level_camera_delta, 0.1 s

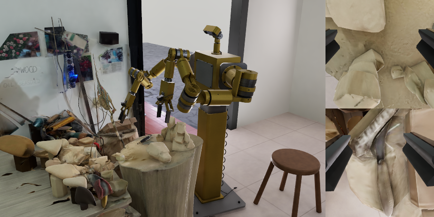R -322 838 2027, -41 90 -14, -33 0 94, 56. L -1 619 1504, -13 99 -9, -49 1 87, 81. Camera 841, 0 34 94, 100 0 0

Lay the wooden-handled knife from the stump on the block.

R500501502500500500499 L507502437502504497501
